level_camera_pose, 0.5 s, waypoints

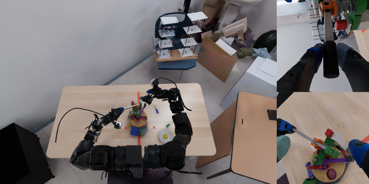R 17 927 537, -82 51 26, 50 42 76, 84. L -128 1004 473, 74 21 64, -20 98 -8, 16. Camera 1224, -2 86 52, 100 2 0
R504732384418551526550542576084 L468751368574521564480598492016

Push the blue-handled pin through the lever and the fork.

R504732384417550526550543576084 L470751369574520564479598493000
